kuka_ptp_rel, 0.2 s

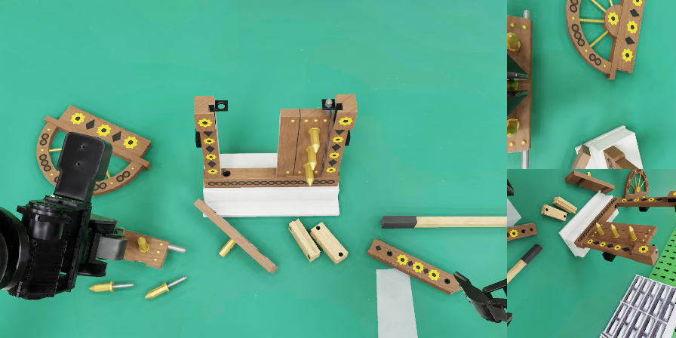R joints 13 -70 10 -136 -51 35 -5, 422 -208 184, 69 44 -57, 65 -73 22, 104. L joints -20 46 -28 -103 79 65 33, 478 255 66, 48 -12 -87, -26 -97 -1, 11. Camera 140 55 832, 50 0 -86, 1 -100 0

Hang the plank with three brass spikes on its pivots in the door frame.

L: PTP_REL {A1 -0.29, A2 0.06, A3 0.64, A4 -0.37, A5 1.19, A6 0.89, A7 0.90}
L: GRIP(0.0)
